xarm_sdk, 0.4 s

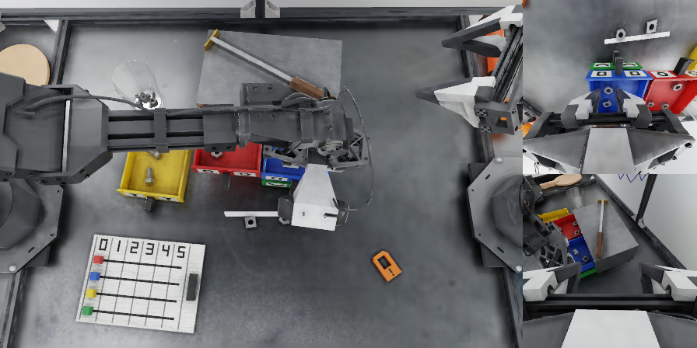R 141 -220 265, 40 68 -62, 87 -50 1, 76. L 84 -76 81, 17 -1 -99, 10 99 0, 32. Camera -127 -1 688, 29 1 -96, 0 -100 -1
right.set_servo_cartesian([140.6, -220.4, 264.9, 179.1, -52.0, 60.9])
right.set_gripper_position(797)
left.set_servo_cartesian([84.2, -75.9, 81.0, 179.8, 9.5, 174.0])
left.set_gripper_position(335)

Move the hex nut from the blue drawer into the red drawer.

right.set_servo_cartesian([140.6, -220.5, 264.6, 179.2, -51.9, 60.7])
left.set_servo_cartesian([84.4, -75.7, 80.7, 179.8, 9.6, 174.0])
left.set_gripper_position(0)
